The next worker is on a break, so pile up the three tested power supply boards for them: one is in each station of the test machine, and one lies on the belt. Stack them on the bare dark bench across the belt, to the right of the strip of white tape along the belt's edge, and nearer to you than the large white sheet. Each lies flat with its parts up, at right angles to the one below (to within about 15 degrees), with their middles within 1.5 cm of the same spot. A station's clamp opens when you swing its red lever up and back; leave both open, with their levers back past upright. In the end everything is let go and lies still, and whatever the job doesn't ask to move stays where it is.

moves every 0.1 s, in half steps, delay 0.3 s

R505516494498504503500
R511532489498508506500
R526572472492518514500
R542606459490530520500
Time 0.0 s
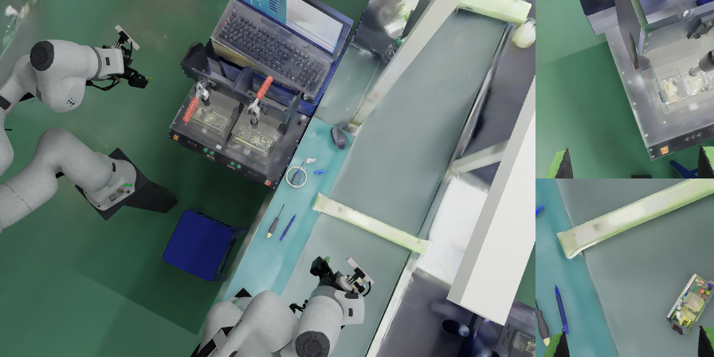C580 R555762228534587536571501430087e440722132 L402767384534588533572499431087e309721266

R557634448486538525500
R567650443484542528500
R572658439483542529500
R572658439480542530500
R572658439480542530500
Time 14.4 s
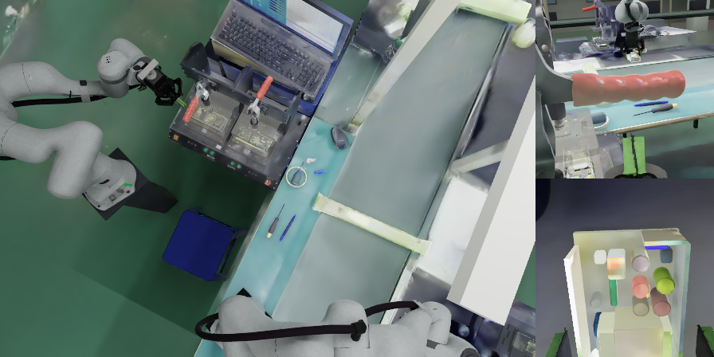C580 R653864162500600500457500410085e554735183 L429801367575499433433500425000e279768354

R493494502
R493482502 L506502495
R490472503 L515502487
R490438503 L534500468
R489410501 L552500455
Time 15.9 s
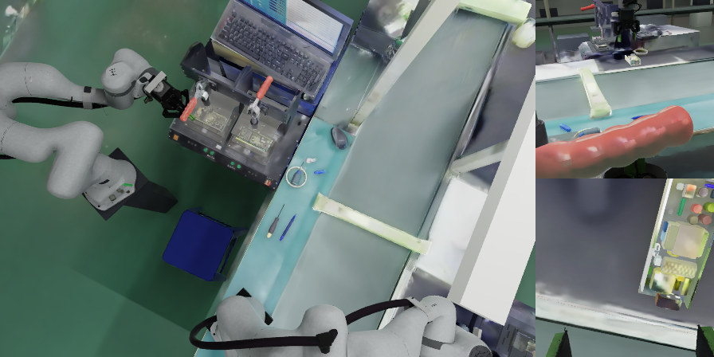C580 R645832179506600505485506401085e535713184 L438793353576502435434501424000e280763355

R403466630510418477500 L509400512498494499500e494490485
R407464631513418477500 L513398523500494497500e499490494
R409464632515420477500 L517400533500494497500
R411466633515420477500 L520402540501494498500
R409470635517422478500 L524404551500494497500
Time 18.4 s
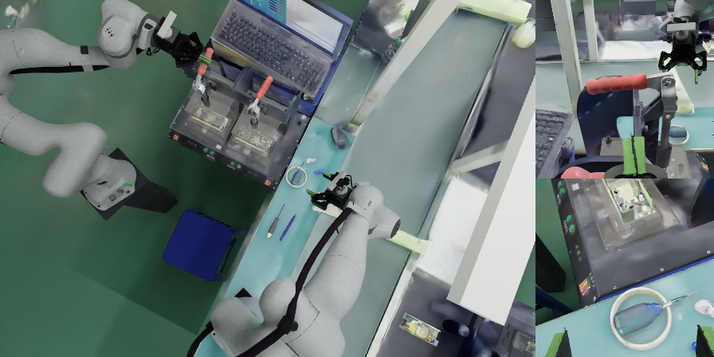C580 R544825305433555550565510575085e524711205 L457764391588518457457497410000e295742364

R433568607523480510500 L505508529507502500500
R437572598518486509500 L503504525507502500500
R442574592515492507500 L503504525507502500500
R452570582512496504500 L503504525507502500500
R462566576510500503500 L505504524506502499500
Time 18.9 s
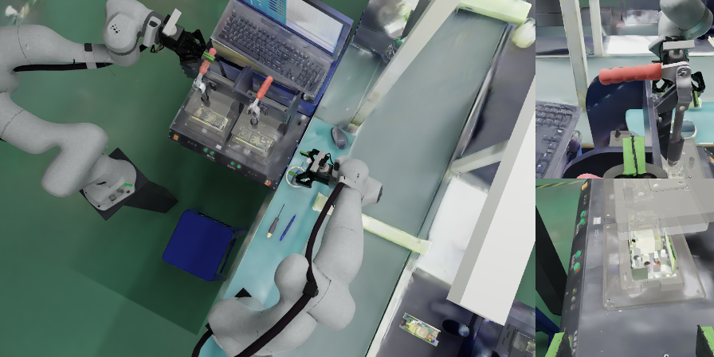C580 R526834325419543541547504588085e533727218 L459767394588519458457497410000e298742366

R478550561510502503500 L504502521
R491538551509504502500 L503500512
R505526539510506500500 L502498504
R513518530508506499500 L498496499
R515514527508506499500 L498496496
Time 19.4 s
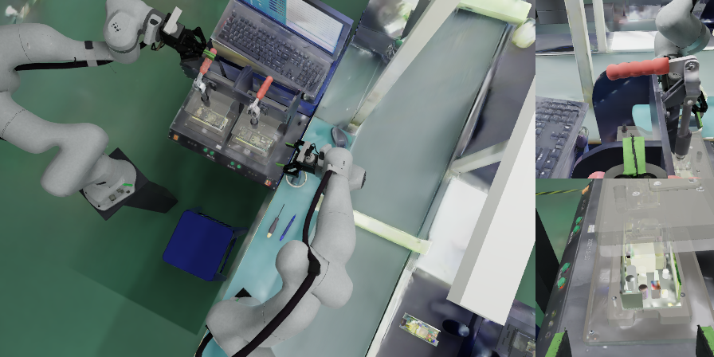C580 R514843335416539537542504591085e534738227 L459768397588521458457500409000e299742367

R515512524508506499500 L496496495
R513514523507506500500 L496496495
R511514521507506500500 L496496495
R510512520507504500500 L498496496
R507508518506504502500 L498494496
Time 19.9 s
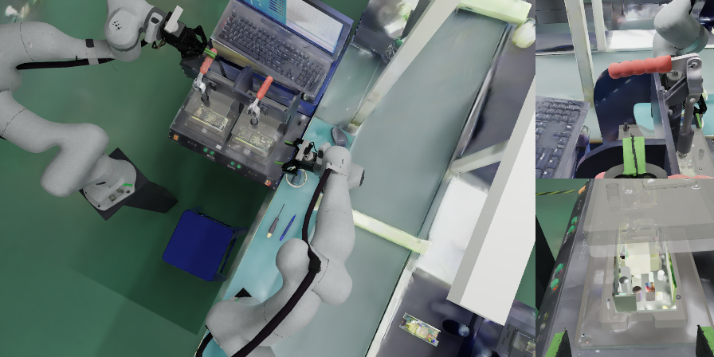C580 R514844336416539537542503591085e534740228 L460768398588521458457500410000e299742368

R502502514505504504500 L498494496
R501498508 L498494496
R500496503 L498496496
R500494500 L498496496
R500494497 L498498496
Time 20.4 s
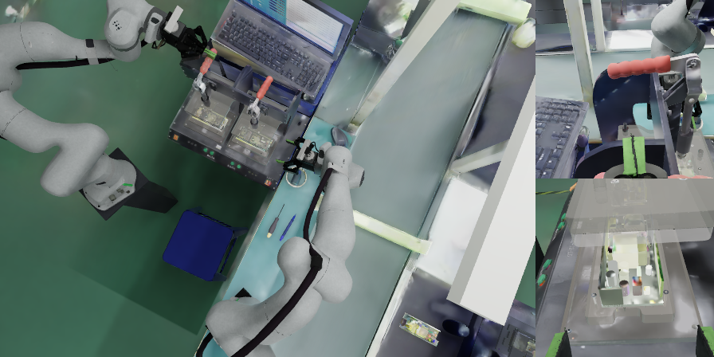C580 R515847339416538540543500590085e535742229 L460768398588521457456500410000e299742368

R500496497 L498500496
R498496496
R499498494
R499498494
R499498494
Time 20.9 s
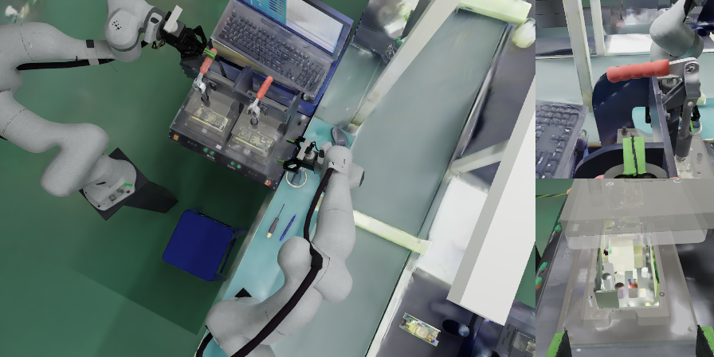C580 R515846340416537541544500590085e535743229 L460767397588520457456500410000e299743368

R499498494
R499498494
R499498494
R499498494
R499498494
R499498494
R501498496
R500498497
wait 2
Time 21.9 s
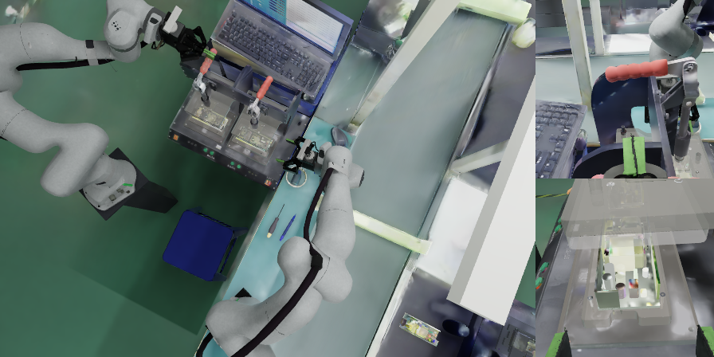C580 R515846339416537541544500590085e535743229 L459767397588520457456500410000e298743368

hold
hold
hold
L492492504502500501540
L483482509502500501540
L451464515502500501540
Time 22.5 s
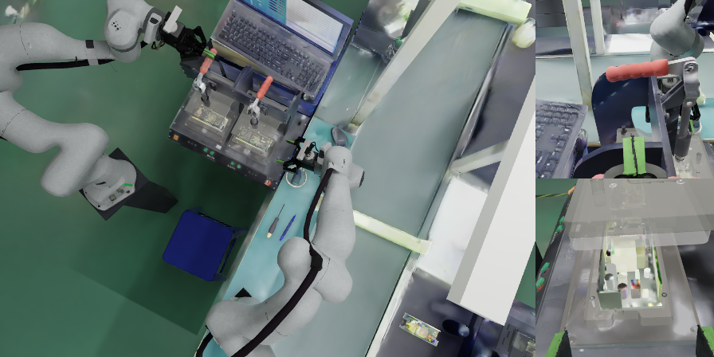C580 R515846339416537541544500590085e535742229 L459767397588520457456500410000e298743368

L421450520500502503540
L375468505502504504540
L344490494501506506540
L324516476502506507534
L320530463501506506522
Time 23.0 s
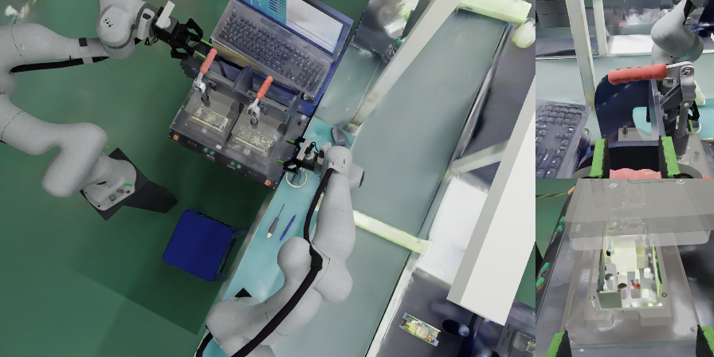C580 R515846339416537541544500590085e535742229 L453762399589520458457500410044e294743363

L330550453502506504509
L342562450503506500500
L374592451502506497500e443556401
L398618455502506494500e455560428
L434642462500508490500
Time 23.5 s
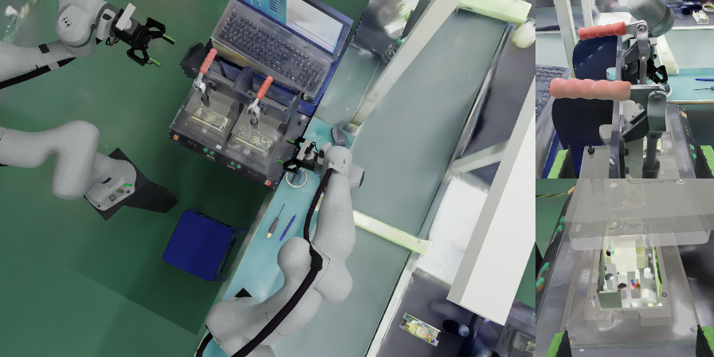C580 R515846339416537541544500590085e535742229 L424766397586527457456498410085e281742342

L460654464499508489500
L482660471499508489500
L495664476500504490500
L518664486502502491500
L537666491500500493500
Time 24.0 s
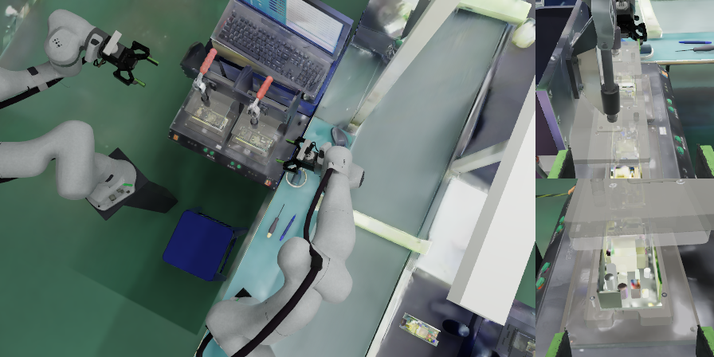C580 R515846339416537541544500590085e535742229 L403790391585531457455498411084e273748327

L559660495500500493500
L576656500500500493500
L575634504500500493500
L567618511499500494500e523594591
L546586515e519580565
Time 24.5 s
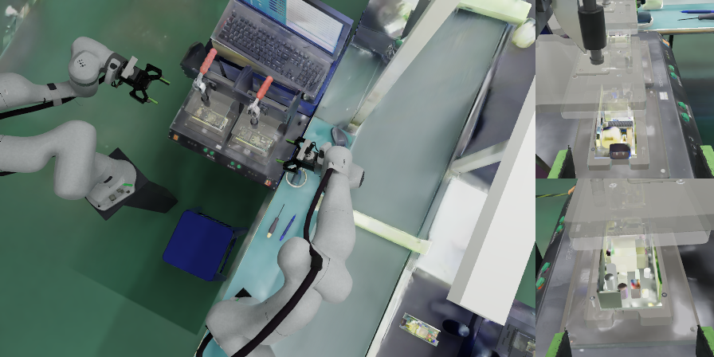C580 R515846339416537541544500590085e535742229 L406826386585530457456499410084e273757336

L529564517499498494500
L511538519499498494500
L499526517
L493518515
L490518513
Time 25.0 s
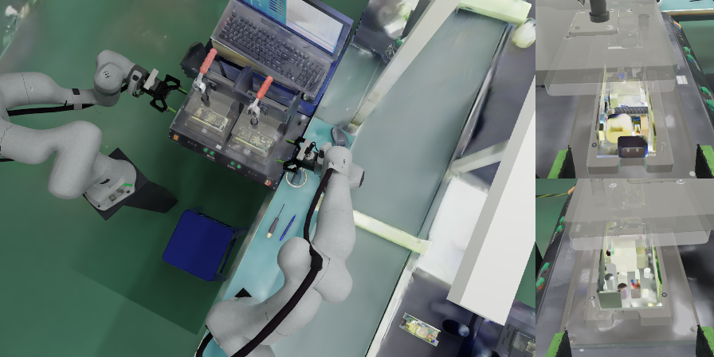C580 R515846339416537541544500590085e535742229 L418843385586529457456499410084e277768350

L491518511
L493516510
L494516508
L498510503
L500506500
